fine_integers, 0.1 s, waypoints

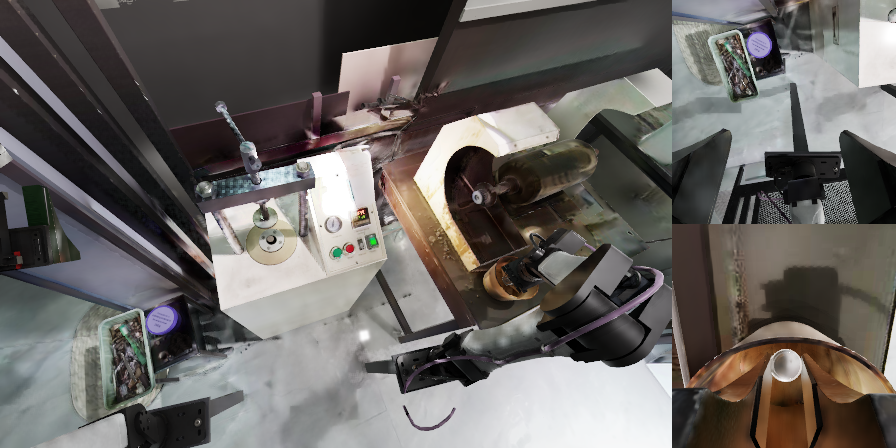R 164 -612 -8, 9 -51 -85, -98 -18 1, 24. L 270 356 311, 44 -1 -90, -1 -100 1, 87. Camera 52 -1 732, 43 -17 -89, -20 -98 10
16373,-61199,-769,21001,-17394,5847,2358,27030,35621,31071,30510,-72,7021,8700

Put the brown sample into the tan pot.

16370,-61369,-908,20922,-17454,5871,8,27023,35617,31079,30508,-79,7022,8700
